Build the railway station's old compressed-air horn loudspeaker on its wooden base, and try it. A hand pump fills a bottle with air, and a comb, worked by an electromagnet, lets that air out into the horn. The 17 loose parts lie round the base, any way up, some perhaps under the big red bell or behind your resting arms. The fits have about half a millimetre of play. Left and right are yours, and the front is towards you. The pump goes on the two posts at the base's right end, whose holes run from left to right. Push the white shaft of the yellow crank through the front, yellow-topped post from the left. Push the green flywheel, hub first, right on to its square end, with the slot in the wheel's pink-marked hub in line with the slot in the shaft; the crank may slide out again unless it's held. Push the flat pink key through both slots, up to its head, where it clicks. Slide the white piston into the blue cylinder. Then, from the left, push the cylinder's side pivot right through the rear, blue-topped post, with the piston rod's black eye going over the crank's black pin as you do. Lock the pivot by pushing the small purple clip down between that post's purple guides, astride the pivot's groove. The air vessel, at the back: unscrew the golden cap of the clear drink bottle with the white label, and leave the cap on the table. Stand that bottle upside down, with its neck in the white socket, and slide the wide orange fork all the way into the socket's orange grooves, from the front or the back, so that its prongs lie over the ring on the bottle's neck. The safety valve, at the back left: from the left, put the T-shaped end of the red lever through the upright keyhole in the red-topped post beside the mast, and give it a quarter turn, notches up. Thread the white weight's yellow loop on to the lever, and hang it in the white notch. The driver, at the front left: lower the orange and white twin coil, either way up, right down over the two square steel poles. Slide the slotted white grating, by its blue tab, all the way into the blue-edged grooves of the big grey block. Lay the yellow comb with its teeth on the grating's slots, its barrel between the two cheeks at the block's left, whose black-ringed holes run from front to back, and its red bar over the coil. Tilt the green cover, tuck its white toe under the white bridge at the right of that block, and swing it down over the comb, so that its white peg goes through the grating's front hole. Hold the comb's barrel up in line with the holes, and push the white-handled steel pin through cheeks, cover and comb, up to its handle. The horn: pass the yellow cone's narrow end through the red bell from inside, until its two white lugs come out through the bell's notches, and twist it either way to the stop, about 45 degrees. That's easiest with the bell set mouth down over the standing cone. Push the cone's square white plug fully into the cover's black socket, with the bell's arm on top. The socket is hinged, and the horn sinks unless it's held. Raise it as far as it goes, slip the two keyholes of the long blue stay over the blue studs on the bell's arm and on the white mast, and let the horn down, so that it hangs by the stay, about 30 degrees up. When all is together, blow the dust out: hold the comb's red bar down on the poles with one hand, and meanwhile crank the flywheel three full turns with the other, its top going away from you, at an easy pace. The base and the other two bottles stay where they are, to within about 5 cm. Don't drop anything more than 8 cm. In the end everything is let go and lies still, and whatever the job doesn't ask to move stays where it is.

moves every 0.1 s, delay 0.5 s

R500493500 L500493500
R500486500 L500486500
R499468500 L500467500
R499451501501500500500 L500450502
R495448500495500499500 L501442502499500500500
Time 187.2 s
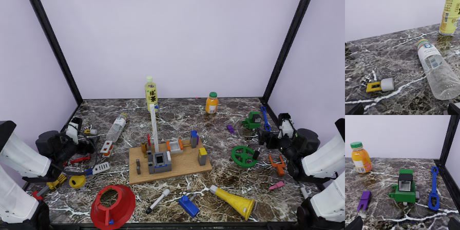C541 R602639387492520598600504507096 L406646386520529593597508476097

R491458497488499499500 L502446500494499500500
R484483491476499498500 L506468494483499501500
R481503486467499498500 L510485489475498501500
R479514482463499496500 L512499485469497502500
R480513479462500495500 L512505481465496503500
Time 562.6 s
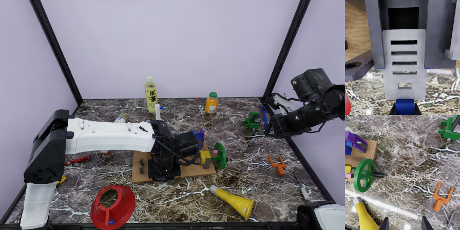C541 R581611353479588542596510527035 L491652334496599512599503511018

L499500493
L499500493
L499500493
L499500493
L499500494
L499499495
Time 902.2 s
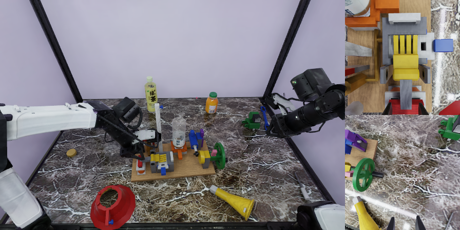C541 R581611353479588542596510528022 L471644354541591504510500401030

hold
hold
hold
hold
hold
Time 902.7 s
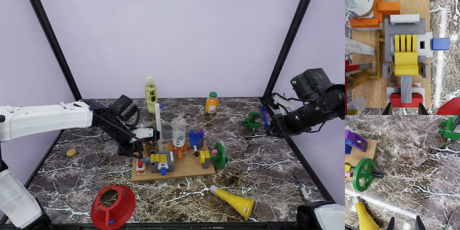C541 R581611353479588542596510528022 L470641354542590505510501401030

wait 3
R502503506500501500534 L496499500499496500500
R505506512500502499534 L492497500499494499500
R508511525501503499523 L483492500499489499500
R512515537502505498500 L475488498499484498500
R512513538503505498500 L476488497498483499500
R513514541504505498500 L474488497498482499500
R514514543505505498500 L473491498497481500500
R515514545505505498500 L469494497496480501500
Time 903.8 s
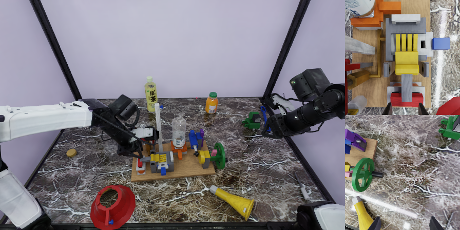C541 R581612354479589541596510527055 L469641354543590506512501401030

R515515548505505498500 L467493497496478502500
R515513549506505498500 L467492498497478502500
R515509549507505498500 L467493498497478502500
R516506551509506497500 L466494498497478502500
R516504553509506497500 L465494498496478502500
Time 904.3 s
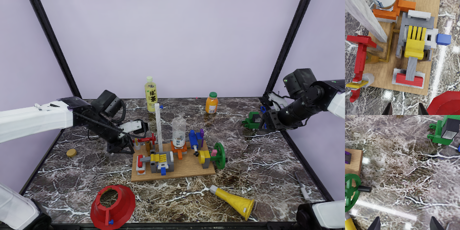C541 R585619366484590541598508520055 L461634354546588514529500404030

R517505552508506497500 L466495498496478503500
R518506553508507498500 L466495498496478503500
R518507552508507498500 L466495497496478503500
R518506550508507498500 L467494498496478502500
R518507550507508498500 L465493498496477502500
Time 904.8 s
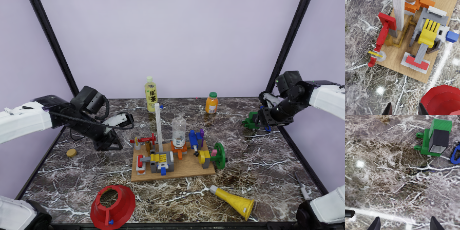C541 R590628381489590542599506513055 L451627354544587523550497413030

R518508550507508498500 L464491499496476502500
R516507545507507498500 L467491500497478502500
R514509539506506498500 L466487500498477501500
R512508532506505499500 L467485501499477501500
R510505528506505499500 L469486502499479501500
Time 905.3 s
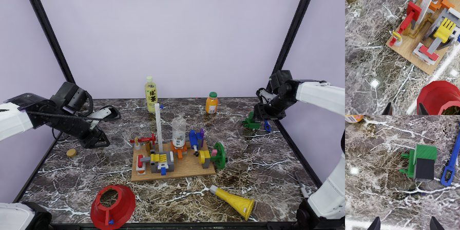C541 R594634397495589545600502507055 L440622353539587530568495427030

R509503522505504499500 L472487502499481501500
R508499517505503500500 L476490502498484501500
R507496514505503500500 L479492502498485502500
R506495512505502500500 L482492501499487502500
R506496511504502500500 L484493502500489502500
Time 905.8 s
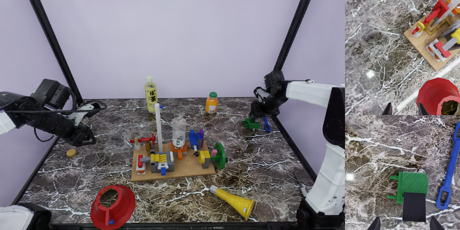C541 R598641409499589546600500502055 L429618353532587536584492446030

R506497511504502500500 L486494502500490502500
R506497510503502500500 L486494503500491502500
R506496509503502500500 L487494503500491502500
R506495509503502500500 L486494503500491502500
R506495508503502500500 L488495503501492502500
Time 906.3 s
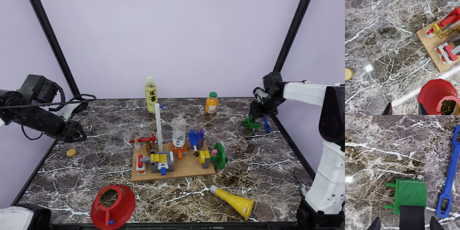C541 R598643412500588548600500501055 L422614352527588539591490459030

R506495508503502500500 L491496503501494502500
R505496507503502500500 L493497503501495502500
R503497505 L494498504501495502500
R501499503 L494498504501495502500
L494498504501496503500
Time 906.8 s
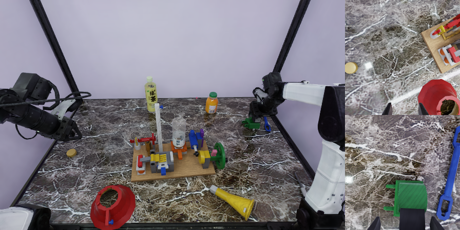C541 R599643413500588548600500501055 L419613352525588540593489466030

L495498504501497502500
L497498504501498502500
L498500502
L499501502
hold
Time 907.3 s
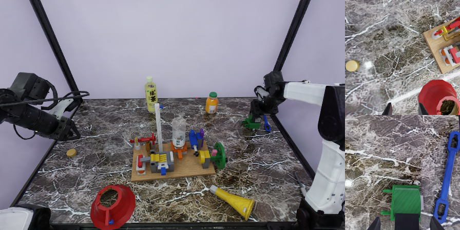C541 R600642415501586550600500499055 L418612352524588541594489468030

hold
hold
hold
hold
R500503501
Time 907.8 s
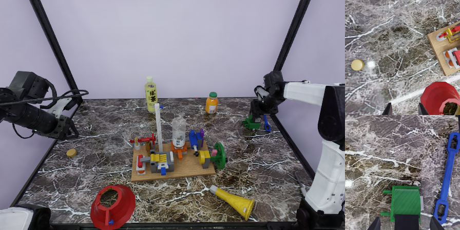C541 R600642415501586550600500499055 L416611353521588543595491471030

R501505503
R501511506
R502513508500500499500
R502512509
R502507508
R502503508
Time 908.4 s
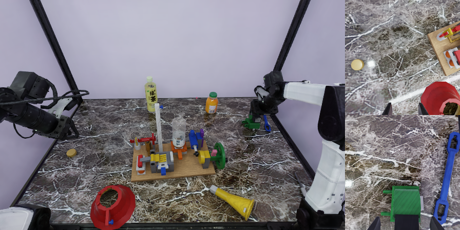C541 R600642415501586550600500499055 L416612353521588542595491471030

R501502508
R501503508
R501505508
R501505506
R501503506
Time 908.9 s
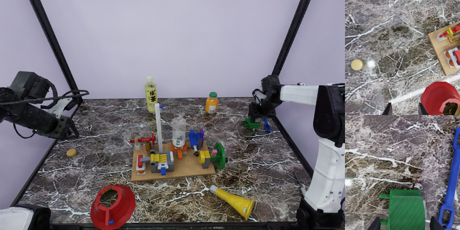C541 R600648417501587549600499499055 L416612353521588542595491471030

R501500505
R501499504
R501498503
R501498502
R501498502
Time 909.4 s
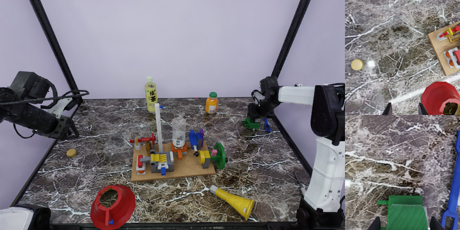C541 R600650418501587549600499499055 L416612353521588542595491471030

R501498502
R501498502
R501499501
hold
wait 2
R500501500500500500467
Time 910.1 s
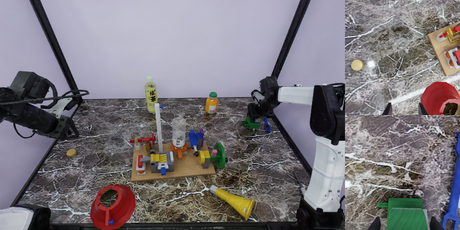C541 R600650419501587550600499499055 L416612353521588542595492471030

R500501500500500499467
R500501500500500500477
R500501499500500500488
R500501499500500500488
R500501499500500500488
hold
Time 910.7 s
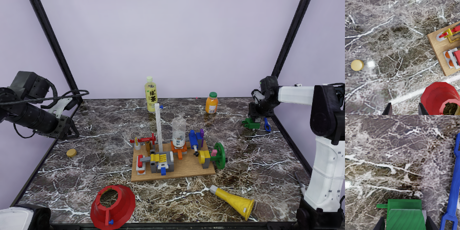C541 R601650420502586551600499498040 L416612353521588542595491471030

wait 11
R500497499
R500493499
R501478499
R503465500
R511445502
R518428506
R527417508
R531418505
R526426499
R520438495496497502490
